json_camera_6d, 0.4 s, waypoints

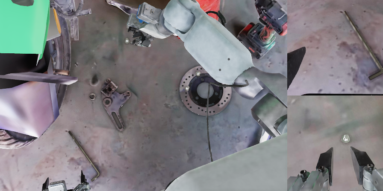R -35 -189 1215, -46 9 88, 24 -94 22, 25. L -236 237 1074, -14 -51 85, 98 -20 4, 100. Camera 1201, 0 -23 -97
{"right": {"position": [-0.035, -0.189, 1.215], "rotation": [-0.854, -0.318, -0.411, 0.244, -0.944, 0.224], "gripper": 0.025}, "left": {"position": [-0.236, 0.237, 1.074], "rotation": [-0.148, -0.834, -0.532, 0.979, -0.200, 0.041], "gripper": 0.100}}

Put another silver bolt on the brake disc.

{"right": {"position": [-0.048, -0.192, 1.216], "rotation": [-0.857, -0.305, -0.417, 0.225, -0.947, 0.230], "gripper": 0.026}, "left": {"position": [-0.236, 0.237, 1.074], "rotation": [-0.151, -0.833, -0.532, 0.978, -0.203, 0.040], "gripper": 0.101}}
